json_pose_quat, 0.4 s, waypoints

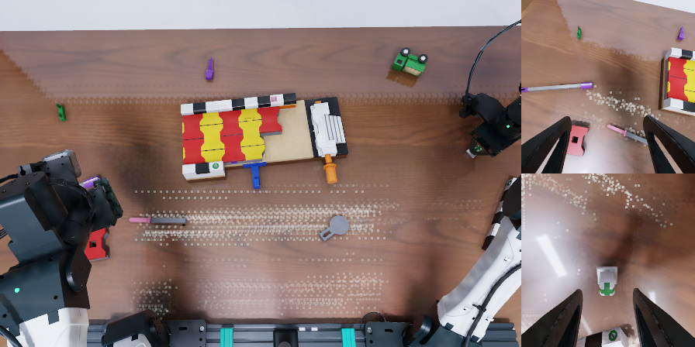R 404 -447 39, 0 0 -100, 55 -83 0, 46. L 243 339 213, 68 25 -69, 33 -94 -1, 68. Camera 54 30 794, 35 2 -93, 0 -100 -2
{"right": {"position": [0.404, -0.447, 0.039], "rotation": [0.001, 0.958, 0.287, -0.001], "gripper": 0.046}, "left": {"position": [0.243, 0.339, 0.213], "rotation": [0.070, -0.906, -0.154, -0.387], "gripper": 0.068}}

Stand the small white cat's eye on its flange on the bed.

{"right": {"position": [0.403, -0.446, 0.019], "rotation": [0.002, 0.957, 0.291, -0.001]}, "left": {"rotation": [0.071, -0.906, -0.154, -0.388]}}
